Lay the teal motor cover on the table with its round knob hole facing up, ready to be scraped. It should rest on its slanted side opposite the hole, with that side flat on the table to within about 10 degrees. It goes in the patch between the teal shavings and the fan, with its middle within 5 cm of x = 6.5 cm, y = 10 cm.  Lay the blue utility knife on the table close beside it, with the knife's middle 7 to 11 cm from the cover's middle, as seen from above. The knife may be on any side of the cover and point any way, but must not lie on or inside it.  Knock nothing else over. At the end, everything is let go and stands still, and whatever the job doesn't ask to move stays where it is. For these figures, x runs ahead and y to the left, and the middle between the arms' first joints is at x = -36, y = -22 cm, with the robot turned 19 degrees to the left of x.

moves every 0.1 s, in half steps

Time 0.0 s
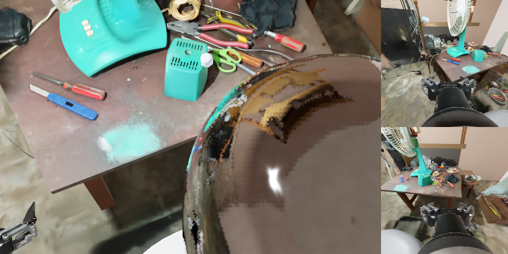C565 R580713350460559570586499551104e610670207 L418710308499556583600499502103e470674171

R470502504498496500500
R443504508498494498500
R422500509500490498490e541502530
R420500509498490500490e549500538
R421504505497488497493
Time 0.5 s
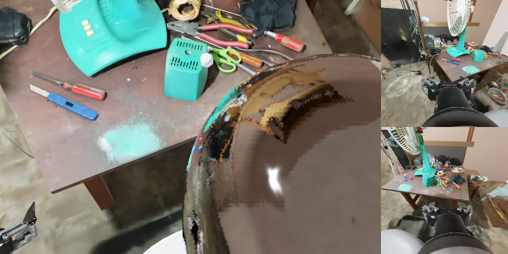C565 R566715351458562566583498555095e617671213 L418710308499556583600499502103e470674171

R443500506498492500500
R445498506500492500494
R437502508498492498494e556500560
R422500509498490498495e609470598
R444502502498490498500
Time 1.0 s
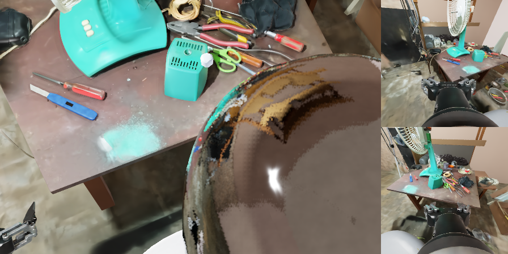C565 R551715353454563563580498560088e630671228 L418710308499556583600499502103e470674171

R445506500498490498494
R435506508498492498494e574478619
R424506508497490497500e574476648
R448504505498492498500
R450502505500492498494
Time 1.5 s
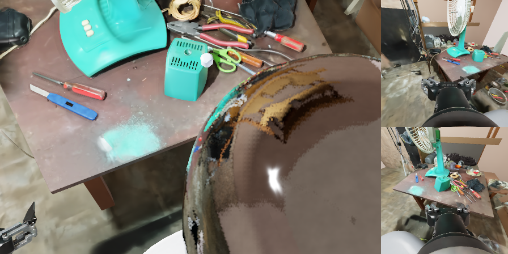C565 R536716355451565558576498565082e643668254 L418710308499556583600499502103e470674171

R437506506498492498494e517498618
R426504510497490497495e512494646
R451502509499492496500
R451502509501492496494
R439506509498492498494e481506602
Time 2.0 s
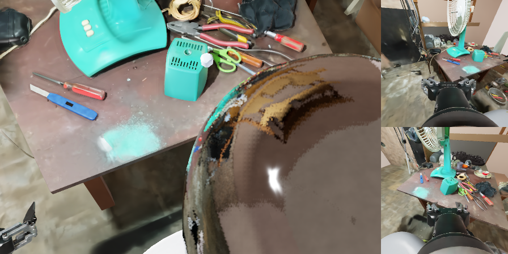C565 R521717356449568553571498570074e643669278 L418710308499556583600499502103e470674171

R428504512498490498500e471502619
R452500512500492498500
R450500511500494498494
R437506508498492498494
R424504512498490498495e449500601
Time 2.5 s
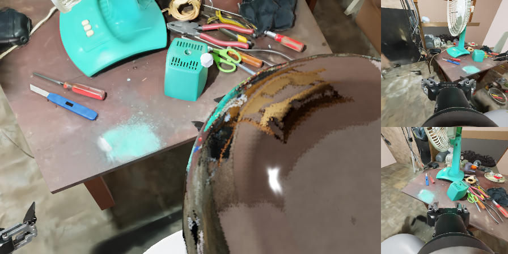C565 R506718357447569548566498575066e635671300 L418710308499556583600499502103e470674171

R452502512500494498500e467490575
R450500513500494498494
R438506511498492498494
R426504512498490498500e437498580
R454504512499494496500e459482565
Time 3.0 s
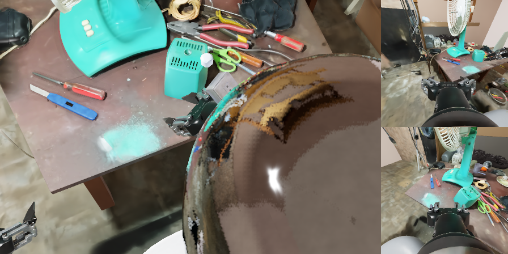C565 R491719359445571543561498580059e623671317 L418710308499556583600499502103e470674171

R452502514500496498494
R438506513498494498494
R424506508497490497495e433490563
R454502514500494498500e455474554
R454502514500496498494
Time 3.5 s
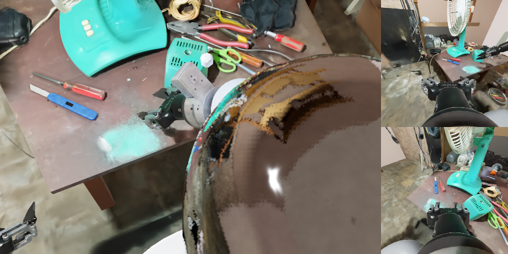C565 R477720361443572539556499583052e610669330 L418710308499556583600499502103e470674171

R440508511499494496494
R424504512498490498500
R452506512498494498500e456470541
R454506512498496498494e454468541
R440506513499494496494
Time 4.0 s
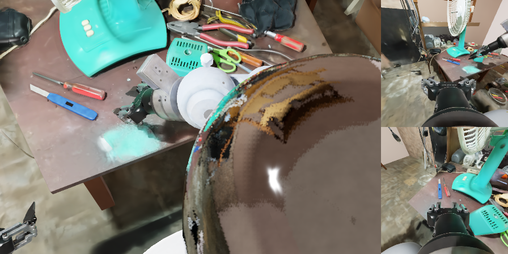C565 R462721363443574534551499586045e597665339 L418710308499556583600499502103e470674171

R426506512498490498495
R452506512498494498500
R458512515498496498494e452464530
R442518514498494498495e439456535
R434514518501494496500
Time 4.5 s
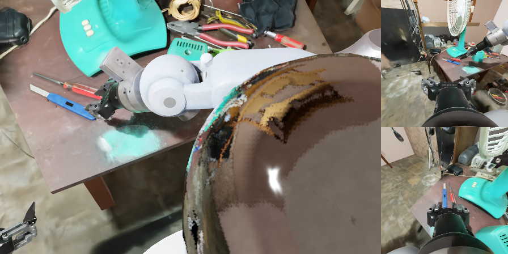C565 R447723365442576529545500589037e582660346 L418710308499556583600499502103e470674171

R456514515
R470522514500498498500
R479532512e469466518
R481530512e469458520
R485522513
